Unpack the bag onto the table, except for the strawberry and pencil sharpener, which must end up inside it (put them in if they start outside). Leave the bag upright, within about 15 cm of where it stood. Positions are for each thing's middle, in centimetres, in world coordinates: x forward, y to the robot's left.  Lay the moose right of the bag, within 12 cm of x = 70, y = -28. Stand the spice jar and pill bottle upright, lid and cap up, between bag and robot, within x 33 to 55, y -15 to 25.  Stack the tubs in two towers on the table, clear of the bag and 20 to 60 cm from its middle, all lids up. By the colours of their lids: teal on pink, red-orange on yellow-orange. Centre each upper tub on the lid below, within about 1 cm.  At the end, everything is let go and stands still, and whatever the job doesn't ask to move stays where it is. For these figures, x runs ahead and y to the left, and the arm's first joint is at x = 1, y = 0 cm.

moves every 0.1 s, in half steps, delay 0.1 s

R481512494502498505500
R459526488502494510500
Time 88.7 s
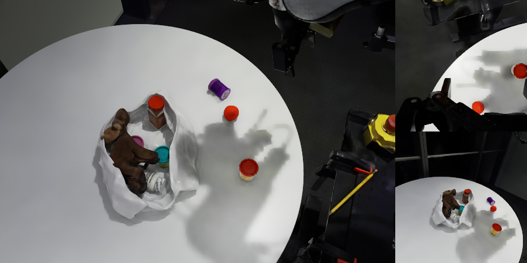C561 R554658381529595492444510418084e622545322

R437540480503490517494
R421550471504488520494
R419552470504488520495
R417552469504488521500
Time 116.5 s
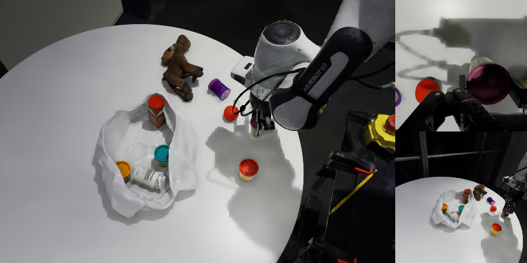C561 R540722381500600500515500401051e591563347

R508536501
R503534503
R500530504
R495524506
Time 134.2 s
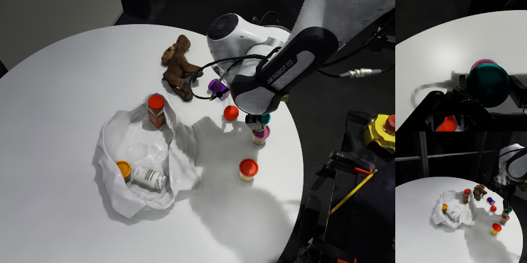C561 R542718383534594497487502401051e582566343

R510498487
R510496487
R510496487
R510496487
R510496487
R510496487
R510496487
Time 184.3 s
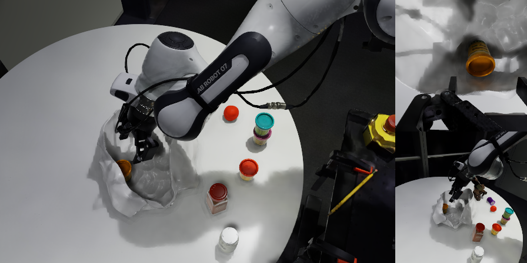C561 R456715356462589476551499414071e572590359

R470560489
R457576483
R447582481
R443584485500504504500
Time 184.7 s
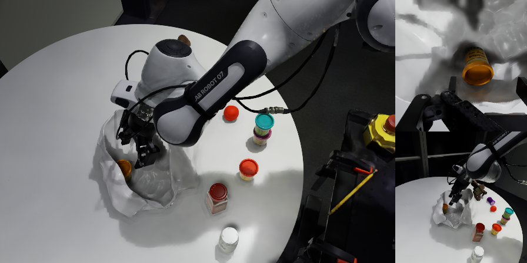C561 R456720354464590476551498414071e569593358

R442576487501504507500
R444570488501504507500
R452552494501504507500
R461536500502504505500
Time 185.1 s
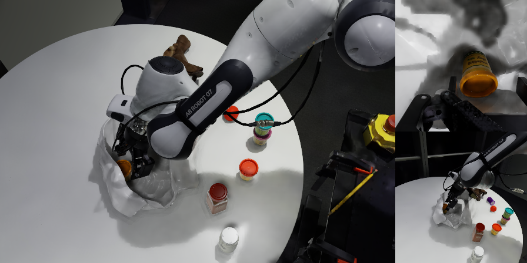C561 R452729351464590475552497414071e565600357

R466522507502504505500
R470516508502504505500
R474514508502504505500
R476516505502504505500
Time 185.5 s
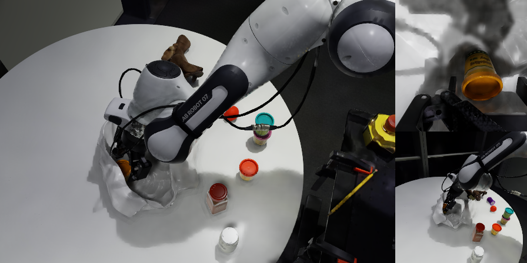C561 R450731351464590475551497414071e563603356

R481516503502504505460
R485514500501502503460
R491508500501502503460
R495502502502500501460
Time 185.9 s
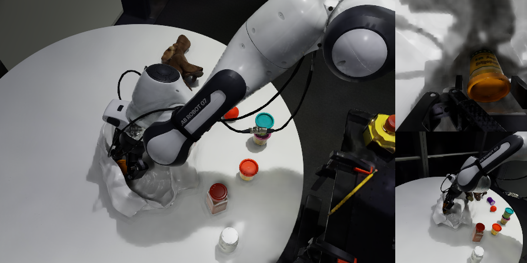C561 R448733351462589476550499414055e563606356

R499498502500500500460
R504498502500500500460
R504498502500500500460
R504498502
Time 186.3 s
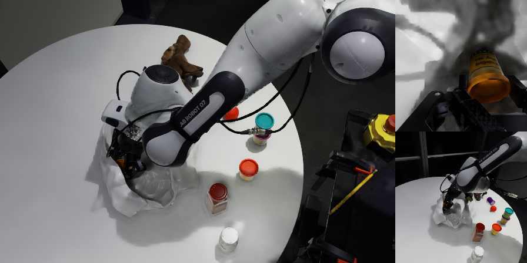C561 R447733351461589477550499413051e563606356

R504498502
R504498502
R504498502
R523490504
R542484508
R559470509
R576458508
R571438503
R564420498
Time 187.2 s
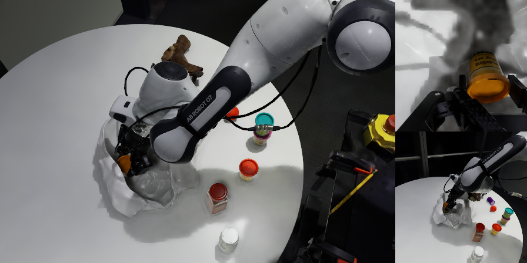C561 R452732354460589478548500412051e565603358

R556410492
R551406488
R552414462501504498490
R556424435499514497490
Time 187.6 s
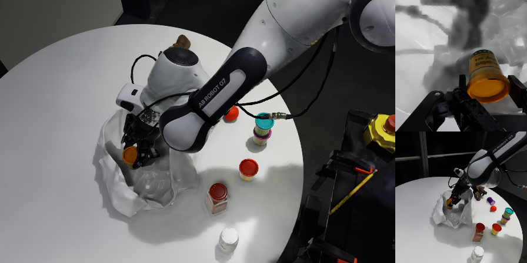C561 R456722356459589478548500412051e570594360

R552440429499516497490
R552450414500522496490
R552458409500524496490
R553462406502528496490
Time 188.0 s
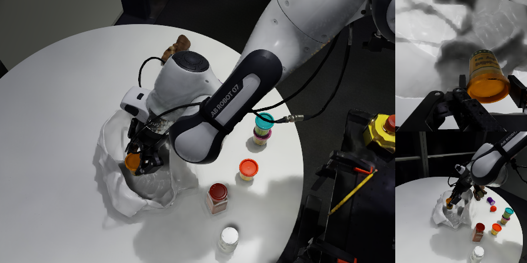C561 R460715346458589480541499409051e572585354

R546468431502522496490
R546472431502524496490
R546474433502526496490
R548478423502530496490
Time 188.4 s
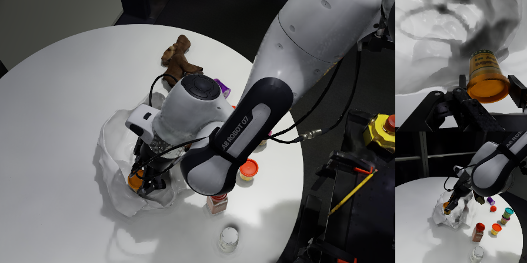C561 R464713334456589485530499405051e570579344

R541480437503522497490
R540482430503522499490
R541486429501524498490
R546490422501528498490
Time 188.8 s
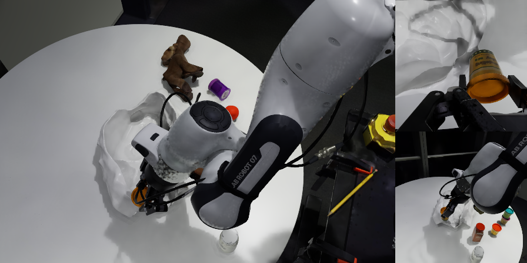C561 R467712323455589491518499402051e568575331

R541490439501522498490
R539498434501522498490
R540506435501526498490
R541516429501530498490
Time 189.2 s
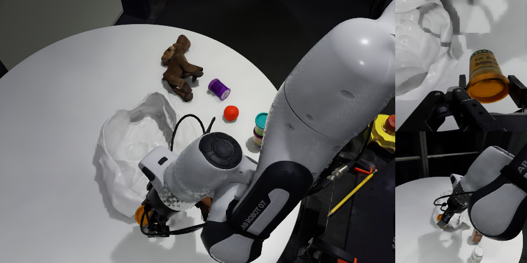C561 R470713312454589496507499400051e568574318

R536512444501522498490
R531530446501522498490
R528550458501524498490
R526564468501528498490
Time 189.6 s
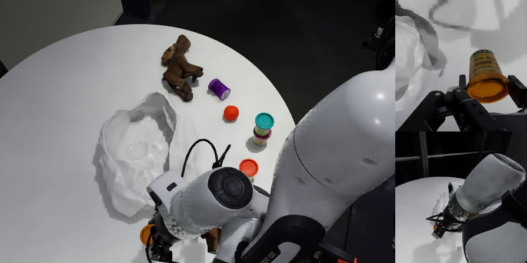C561 R473715302455589501495499400051e568574304

R518556475501520498490
R507556484500514500490
R500552496500510500490
R498550505500510500490
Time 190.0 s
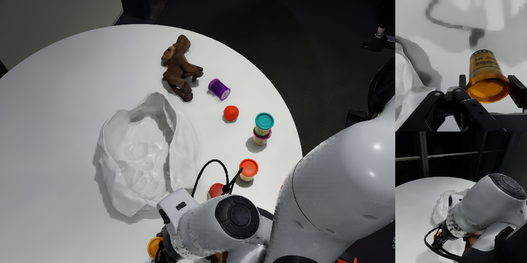C561 R476722297455589505487499401051e566579296

R498546505500508500490
R499542502
R500536500
R501532498
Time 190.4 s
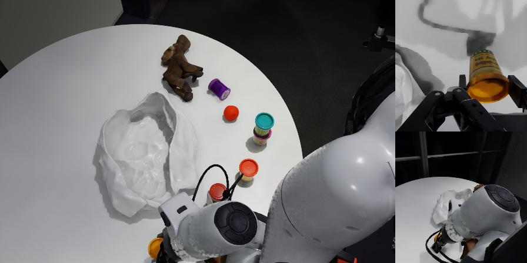C561 R476727299455589507484500401051e563583294

R500530496
R501530494
R502530495
R502526496
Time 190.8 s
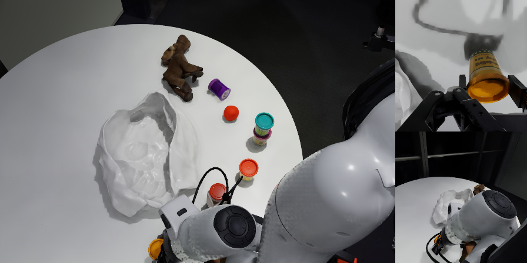C561 R476730299455589508484500401051e562586294

R503520497
R502514496
R502510496
R502510495
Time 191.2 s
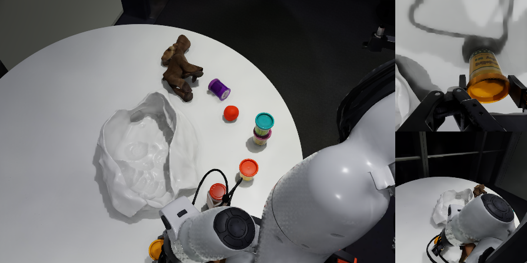C561 R476732299455589508483500401051e561588294

R504510495
R503510497
R503506499
hold
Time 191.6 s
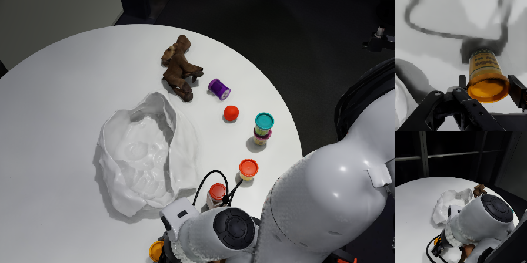C561 R476733298455589507483499402051e560588295

hold
hold
hold
hold
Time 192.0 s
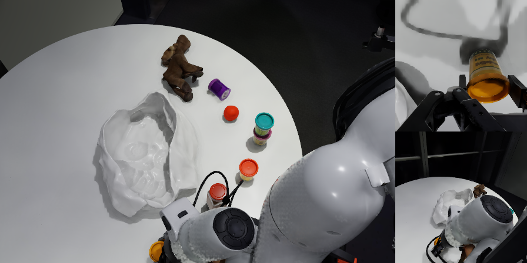C561 R476733298456589507482499402051e560588295

hold
hold
hold
hold
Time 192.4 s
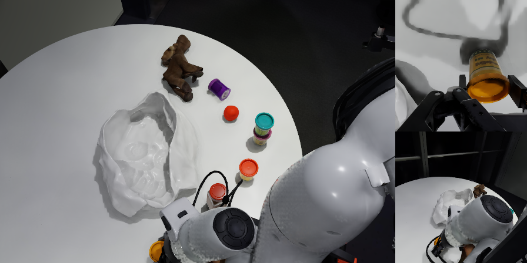C561 R476733298456589507483499402051e560588295

R502498501500500500518
R502498501500500500518
R502500501500500500518
R502500501500500500512
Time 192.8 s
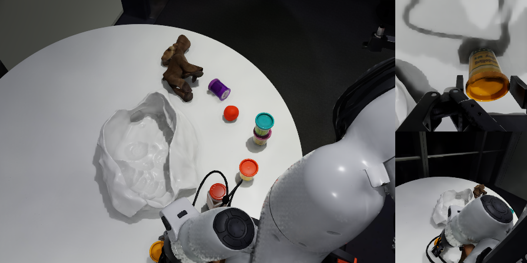C561 R476733298455589507483499402061e560588295

hold
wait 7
R512480499
R521460496
R536432499500498496500
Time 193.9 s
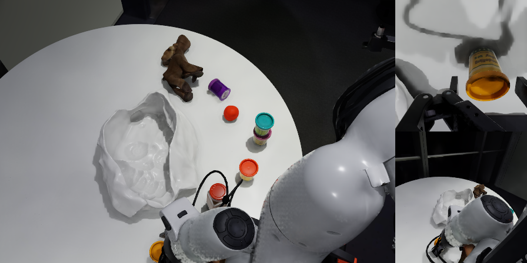C561 R476733298455589507483499402069e561587295

R548408500501496494500
R570394520500490485500
R591388541499488478500
R601404559498486475500
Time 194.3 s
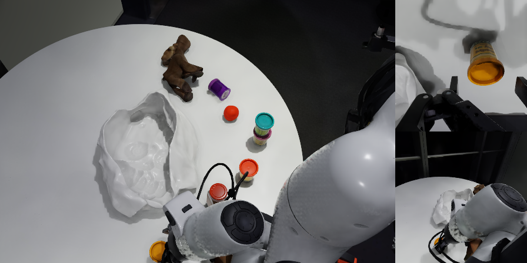C561 R479724299456590507485501401069e566579296

R601418568497486477500
R598436564497486477500
R595452567498486479500
R592460568498486479500
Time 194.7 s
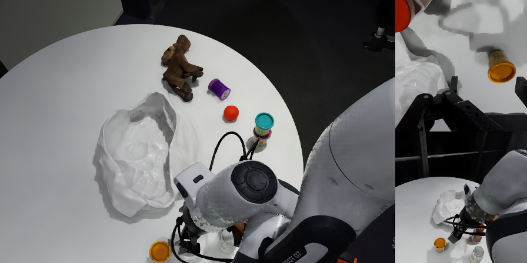C561 R491713309464593505491502400069e576566302

R589464566498486479500
R586468567498486479500
R583470568497486481500
R582474567497486481500
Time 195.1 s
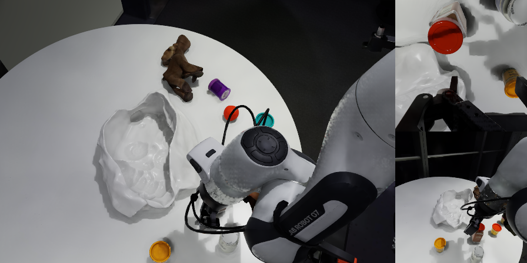C561 R501710320472596504497503400069e583560309

R583478570497486481500
R583482570497486481500
R579484568497486481500
R579488568497486481500
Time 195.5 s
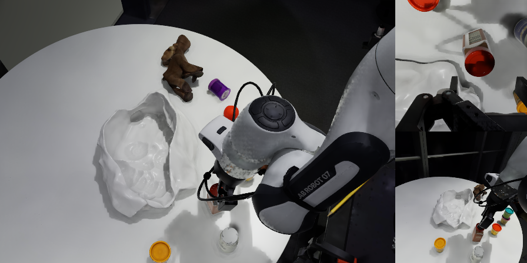C561 R511709331480598502503503400069e588556314

R576492569497488481500
R576494569497488481500
R570502564497488483500
R562508557498488486500
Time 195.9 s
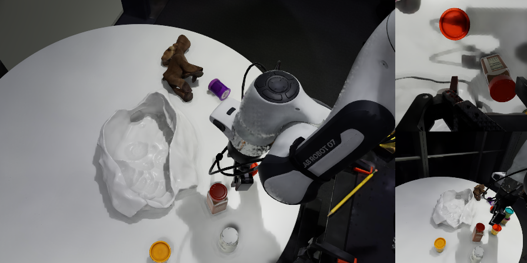C561 R521709342488599501509502400069e591554318

R551510547497490488500
R544510538499492488500
R537510530499494488500
R527514523500494491500
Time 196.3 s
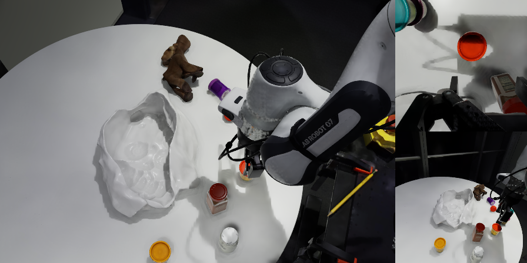C561 R528711349493600500514501401069e592554321

R521516516500494491500
R518520515500496491500
R516520514500496491500
R511520514499496493500
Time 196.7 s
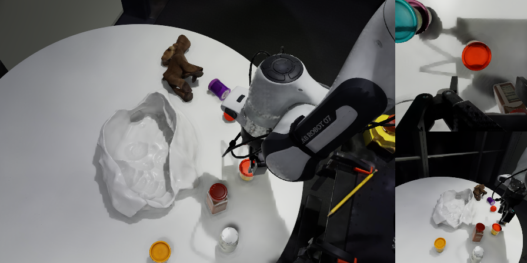C561 R531713351495600500516501401069e591555322

R509520515499496493500
R503516512499498493500
R498510510
R495506506
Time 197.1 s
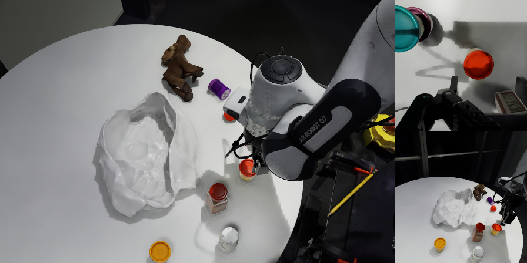C561 R533715353497600500517500401069e589556323

R495504506
R496502505
R496502505
R496502505
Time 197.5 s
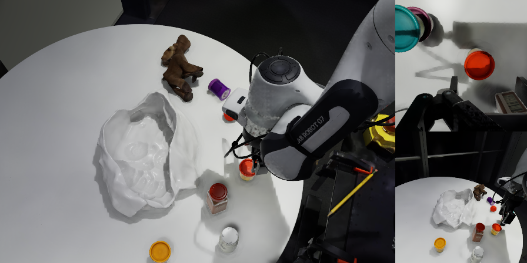C561 R533715353498600500517500402069e589556323

R498502505
R500502504
hold
hold
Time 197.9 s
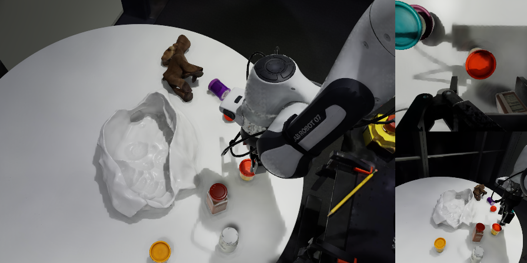C561 R532716353499600499518499402069e588557323

hold
hold
hold
hold
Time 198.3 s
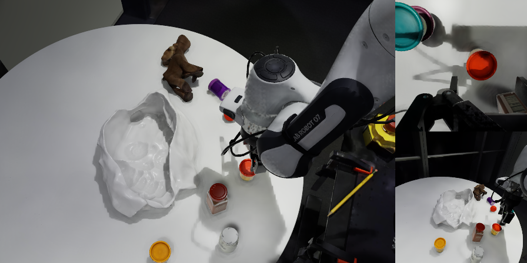C561 R532716354499600499518499402069e588557323

R499518502
R498538505
R496562505
R491578505
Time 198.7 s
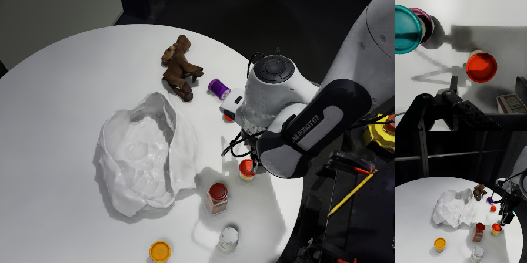C561 R533718354500600499517499401069e586558324

R491582505
R491582505
R490572502502498505500
R489564500502498505500
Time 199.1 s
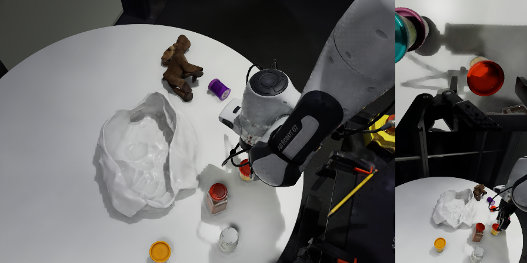C561 R533728354501600499516499401069e578564327

R489542500502498505500
R491526500502496505500
R490512502502496505500
R490504502501498507500
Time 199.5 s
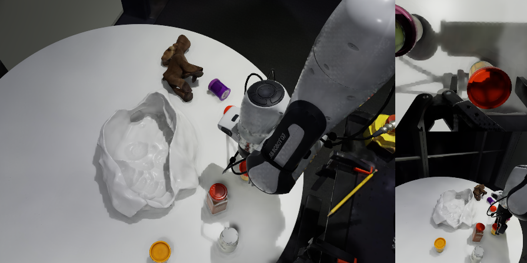C561 R533734353502600499516499401069e573569329

R492500503501498507500
R494500504502498505500
R498502504501498503460
R500502500501498503460
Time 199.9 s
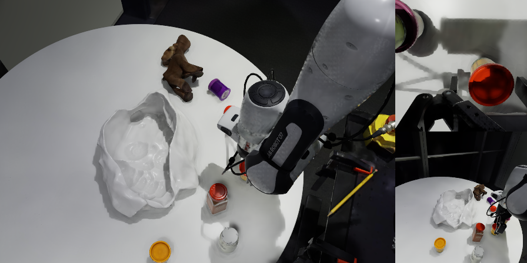C561 R532734353500600499517499401067e573569330

R501502498501498503460
R501500498500498500460
R504500500500500500460
R504500500501500498460
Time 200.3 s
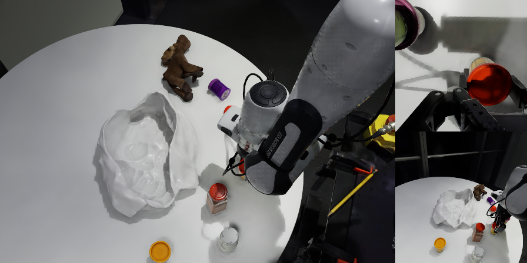C561 R531734353498600500517500402050e573570330

R504500500501500498460
R504500500
R504500500
R504500500
R504500500
R504478500
R504456500
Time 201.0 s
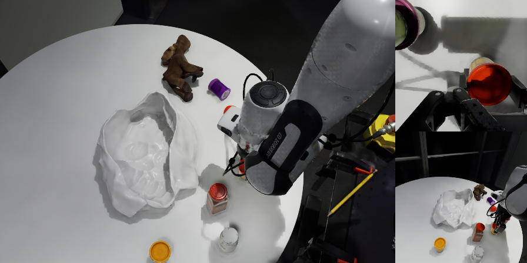C561 R532734354499600500518500402050e573569330

R500428496498504499490
R494400489497508501490
R483364475495514502490
R478338462495518502490
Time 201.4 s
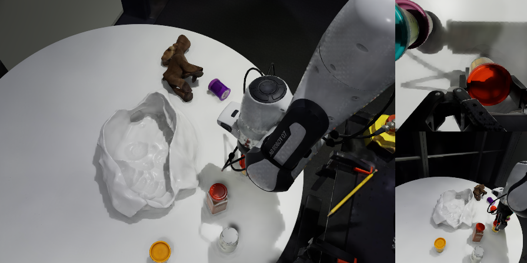C561 R531729355500600502517502401050e577566326

R466328443495520502490
R477368448495516502490
R472374439495518502490
R462386433496520500490
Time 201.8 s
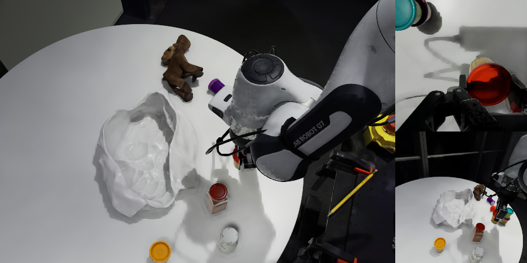C561 R525709350499600501509501400050e591555320

R445384423498522499490
R433394419498522499490
R428410426498520499490
R430424436500518500490
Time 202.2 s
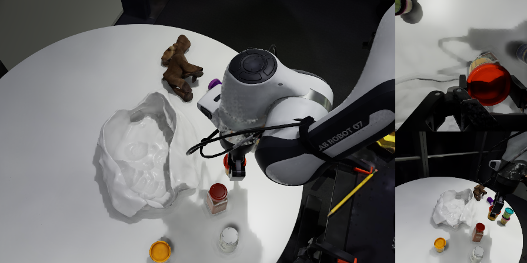C561 R518696338498600500500500400050e600550318

R448446459501514498490
R447456456501514498490
R443462452502514496490
R431462443502514496490
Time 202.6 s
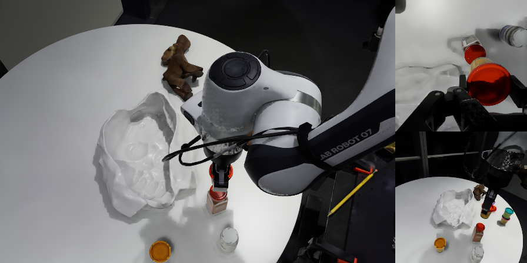C561 R510689330498600499494499400050e601550316

R440470453502512496490
R434480451502512496490
R431488449502514496490
R422492441502516496490
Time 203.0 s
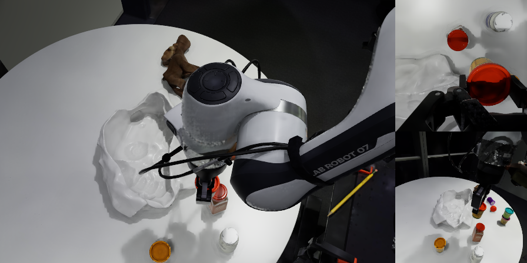C561 R502686322498600500489499401050e598551314

R433494448501514498490
R431504445499514497490
R431512443499516497490
R425518438500516496490
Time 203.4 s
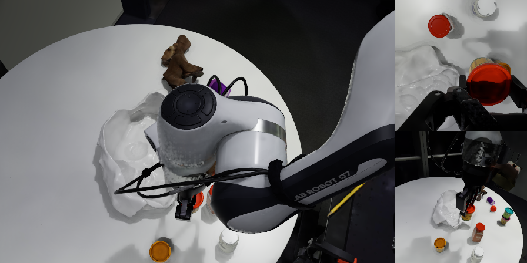C561 R494686314497600500484500401050e592554310

R435514449500514496490
R437528450500514496490
R440542453499516497490
R438556452499518497490
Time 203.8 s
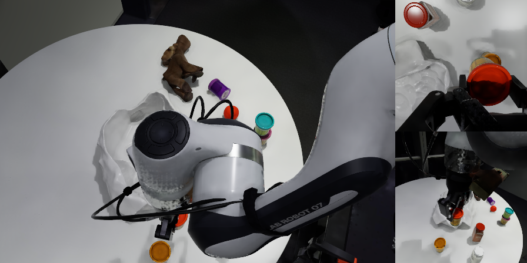C561 R486691306498600501479500402050e585559306

R447546461499514497490
R450558469498514499490
R455566473497516501490
R458574477499516502490
